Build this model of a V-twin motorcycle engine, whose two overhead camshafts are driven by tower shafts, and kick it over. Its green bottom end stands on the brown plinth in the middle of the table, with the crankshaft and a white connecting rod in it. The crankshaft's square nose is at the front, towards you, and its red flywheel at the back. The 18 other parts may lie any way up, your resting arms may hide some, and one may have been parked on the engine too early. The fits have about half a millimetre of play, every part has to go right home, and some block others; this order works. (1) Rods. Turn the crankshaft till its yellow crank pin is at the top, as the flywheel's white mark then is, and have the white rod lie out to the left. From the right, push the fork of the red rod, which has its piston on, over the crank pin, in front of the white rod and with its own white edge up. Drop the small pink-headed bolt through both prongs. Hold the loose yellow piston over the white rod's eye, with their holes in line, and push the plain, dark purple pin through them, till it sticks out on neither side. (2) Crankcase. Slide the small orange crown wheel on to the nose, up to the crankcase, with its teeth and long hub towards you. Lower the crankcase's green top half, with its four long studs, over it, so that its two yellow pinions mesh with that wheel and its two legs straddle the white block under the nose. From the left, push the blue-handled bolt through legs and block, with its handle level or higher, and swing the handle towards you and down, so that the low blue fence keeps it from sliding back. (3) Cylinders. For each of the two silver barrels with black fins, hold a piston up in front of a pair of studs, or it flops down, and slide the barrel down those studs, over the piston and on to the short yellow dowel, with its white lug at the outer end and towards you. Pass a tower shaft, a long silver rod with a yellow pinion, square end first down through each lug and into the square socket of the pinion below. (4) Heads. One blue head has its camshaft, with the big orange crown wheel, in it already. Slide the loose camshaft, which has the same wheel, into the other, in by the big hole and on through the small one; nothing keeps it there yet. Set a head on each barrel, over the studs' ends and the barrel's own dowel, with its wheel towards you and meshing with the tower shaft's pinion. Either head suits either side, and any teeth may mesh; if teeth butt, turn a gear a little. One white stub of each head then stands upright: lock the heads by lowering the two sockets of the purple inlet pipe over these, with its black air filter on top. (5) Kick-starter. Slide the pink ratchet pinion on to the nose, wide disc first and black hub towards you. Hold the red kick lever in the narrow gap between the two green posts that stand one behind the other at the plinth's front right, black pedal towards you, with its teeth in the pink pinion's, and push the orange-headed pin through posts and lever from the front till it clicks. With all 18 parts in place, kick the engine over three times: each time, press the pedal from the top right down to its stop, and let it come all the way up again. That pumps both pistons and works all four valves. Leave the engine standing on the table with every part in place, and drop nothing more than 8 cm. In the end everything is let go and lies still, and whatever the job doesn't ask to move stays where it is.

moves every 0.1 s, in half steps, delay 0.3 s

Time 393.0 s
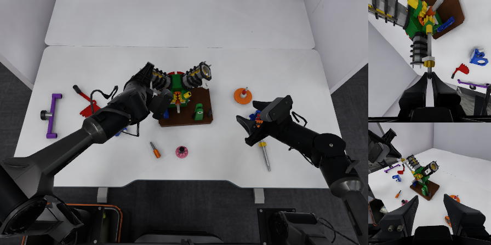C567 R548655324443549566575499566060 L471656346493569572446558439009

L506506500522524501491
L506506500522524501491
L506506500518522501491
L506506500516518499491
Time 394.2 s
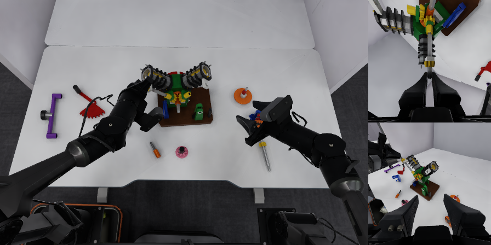C567 R548655324443549566575499566060 L471656346512548587433568472010

hold
hold
L504502500
L504502500500502500514
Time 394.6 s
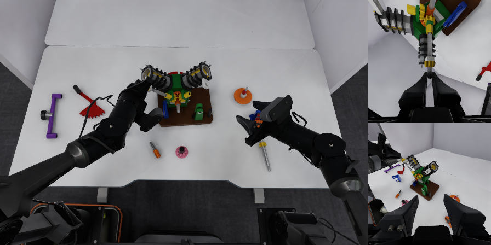C567 R548655324443549566575499566060 L471656346512547588433569472010

L504502500500502500508
L502502500500500500505
hold
hold
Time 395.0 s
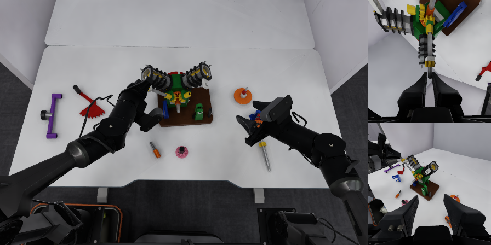C567 R548655324443549566575499566060 L471656346512547587433569473019

hold
hold
hold
hold
hold
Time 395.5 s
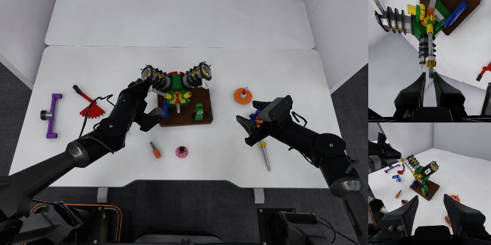C567 R548655324443549566575499566060 L471656346512547588433569473018

hold
R506526498486502497500 L497492482500500500520
R512552497470504495500 L496484466500500500520
R516572495458506492500 L496480458496498494511
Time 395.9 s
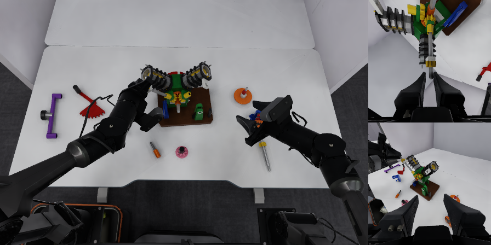C567 R548655324443549566575499566060 L471656346512547588433569473018

R518580495451508490500 L492480460489494486500
R518580491449508490500 L489486471483488477500
R519580489449508490500 L487488479478486469500
R521580489451510488474 L485486485478484463500
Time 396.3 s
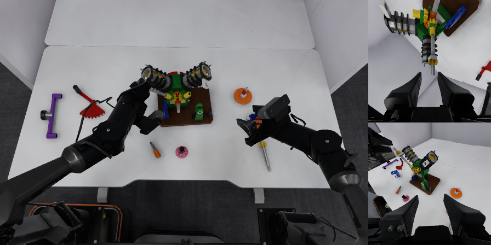C567 R550664323447562557577508563060 L471653341514547587435571472038

R521578489451510486474 L483484487478482459500
R525576489453512484487 L483486485478482457500
R527572489453512482500 L485486483478484457500
R531572488455512480500 L485488483480484457500
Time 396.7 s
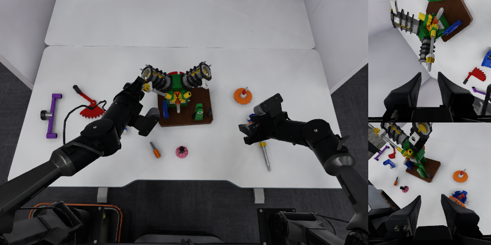C567 R553676322454579541581519555036 L469652338514556582451576456038

R533570488457514480500 L487488483480484457500
R538570490459516478500 L487488483482484455522
R542568492459516476500 L487486483482484455522
R546566496463518472500 L487486483484484455511
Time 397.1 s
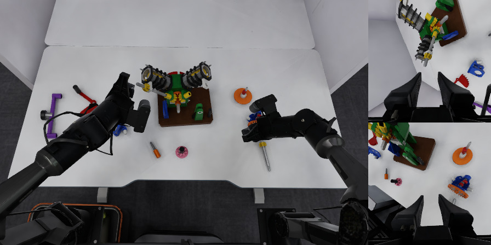C567 R558687320464591522587523544035 L465652336517563575474577442038

R550564498464518468500 L487490483484484455500
R556554505468520463500 L487492483484482457500
R561544511472522461500 L487498481482482457500
R555528511480518465500 L485500481482482457500
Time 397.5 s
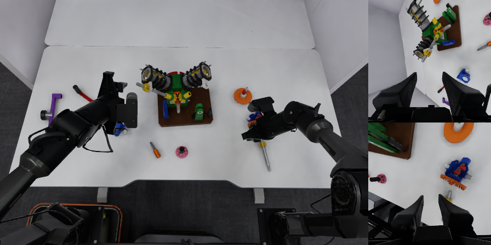C567 R564697319479598505594518530035 L462650333525567570498573432059

R549516510485516471500 L485504479480482457500
R530508505491508482500 L485504479480482457500
R516504501494504490500 L485504479482482457500
R506504498 L487506479482482457500
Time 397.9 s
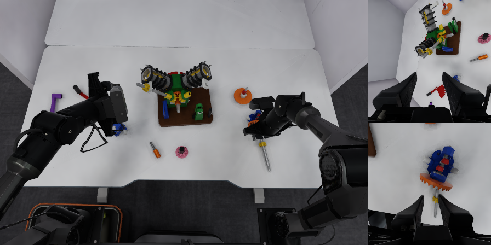C567 R573702321498600495598503518035 L459650331533567567523563426059

R504504498 L487506481484484457500
R502506498 L489506481484484455500
R502506498 L489506483484484455500
R502504498 L489506483486484455500
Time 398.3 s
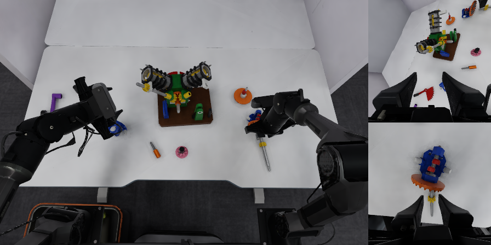C567 R575702322501600493599500516035 L456651329540565564544547424059

L489506483486484453500
L495504486492490466500
L496502490495492470500
L496502490495494470500
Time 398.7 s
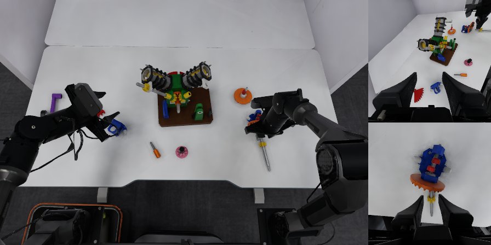C567 R575703322502600492599500517035 L453652327548561563562528426059

L493504488492492468500
L496506490492492468500
L496508490492492466500
L496508492493492470500
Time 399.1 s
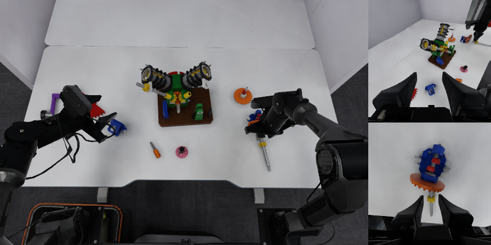C567 R575703322502600492599499517035 L450652326554555564569515429059

L500504494495496480500
L504502496497498488500
L504500496500500494500
L504502496
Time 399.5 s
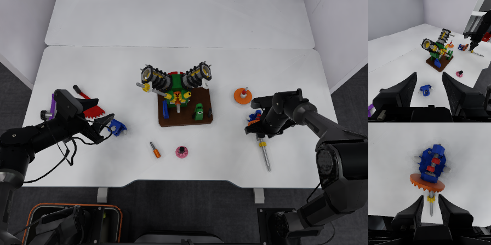C567 R575703322502600492599499517035 L449654325558550565574502433059

L504500498
L506500498
L504500498
hold
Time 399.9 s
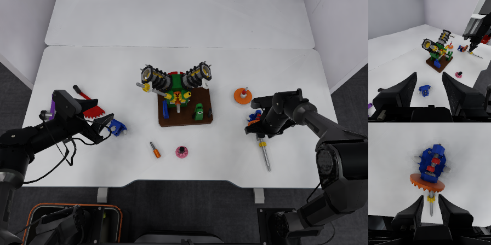C567 R575703322502600492599499517035 L449654325558550565574501433059

hold
hold
hold
R500512498
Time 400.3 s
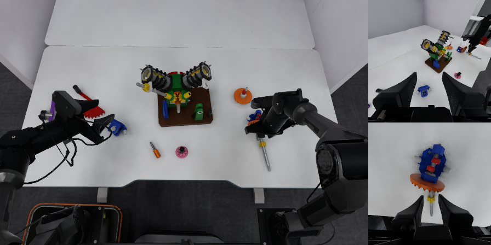C567 R575703322502600492599499517035 L449654325559549565574500433059

R502522498
R502528498
R502522498
R502520496
R502520496
R502522496
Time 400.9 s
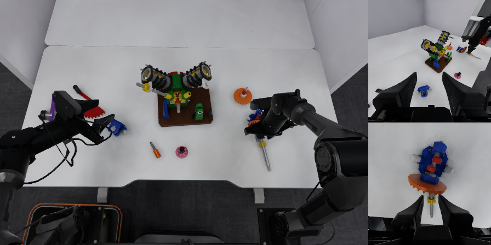C567 R575706321502600491599500517035 L449654325559549564574500433059

R502518498
R502518498
R502520498
R502516496
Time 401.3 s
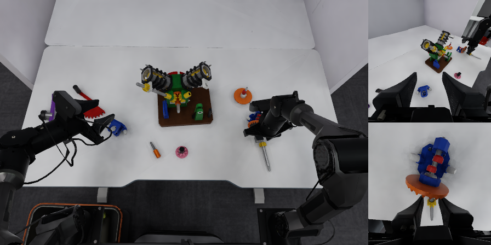C567 R575708321502600491599500517035 L449654325559549564574500433059

R502510496
R502506496
R502506498
R504506498
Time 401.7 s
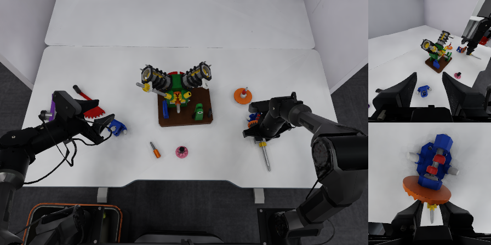C567 R575710321502600491599500517035 L449654325559549564574500433059

R502504498
R502504498
hold
hold
R502500500500502500465
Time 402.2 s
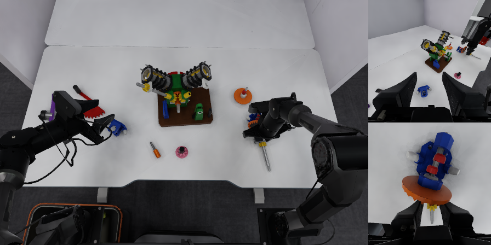C567 R575710321502600491599499517035 L449654325559549565574500433059

R500500500500502500465
R500500500500502500481
R500500500500500500491
R500500500500500500491
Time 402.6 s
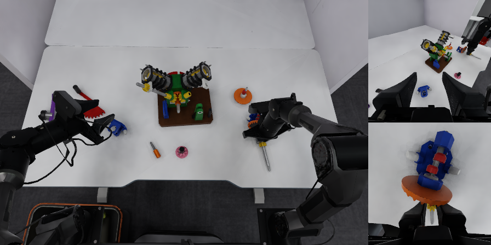C567 R575710321502600491599499517010 L449654325559549564574500433059

R500500500500500500491
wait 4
R498476498
R496454498
R498448500510510506491
R500450502523520511491
R500458502531528517491
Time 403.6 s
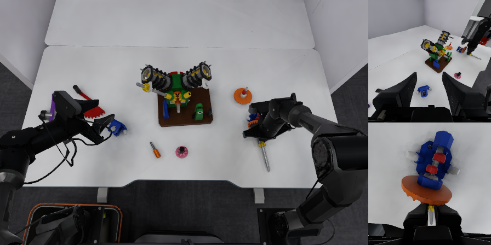C567 R575709320502600491599499516010 L449654325559549564574500433059

R498464500535534520491
R496462502537534520491
R496460504539532520491
R494458508541532518491
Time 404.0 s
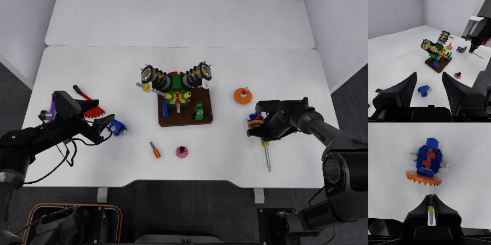C567 R576702319496600503600504505010 L449654325559549564574500433059

R494456510543530518491
R495450520543528516491
R495446528545526514491
R490436545547524514491
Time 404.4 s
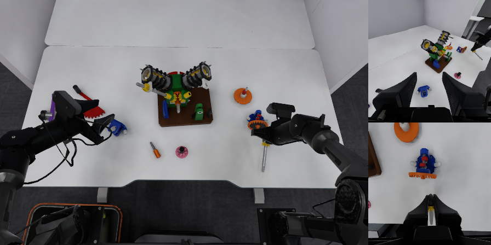C567 R575697318489596525598514488010 L449654325559549564574500433059

R489430557549522514491
R485420573549520512491
R482412583551518510491
R478404593550516508491
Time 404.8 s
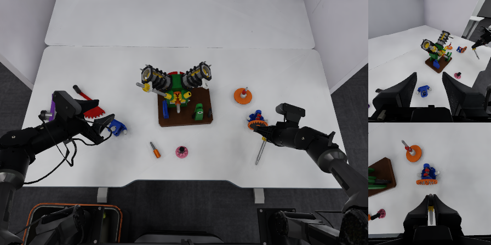C567 R575690323488587547594525478010 L449654325559549564574500433059

R479392601553516509491
R475384605555516509491
R473384601555516509491
R468388592555516511491
